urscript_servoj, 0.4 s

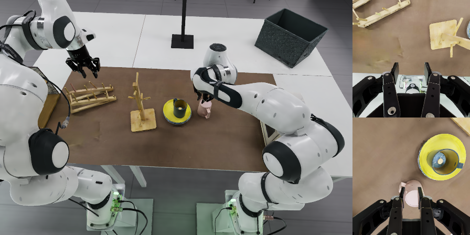R joints -11 -6 37 -117 9 114 -113, 472 -125 228, 0 6 -100, 68 73 5, 26. L joints -9 -17 8 -103 2 86 0, 451 424 402, 0 0 -100, 4 -100 0, 50. Camera -183 -1 1040, 55 1 -84, 4 -100 2
servoj([-0.1950, -0.1041, 0.6489, -2.0405, 0.1485, 1.9976, -1.9684]) # right
rq_move(178) # right
servoj([-0.1623, -0.2946, 0.1474, -1.8035, 0.0316, 1.4974, -0.0022]) # left
rq_move(109) # left

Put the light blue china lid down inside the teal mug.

halt
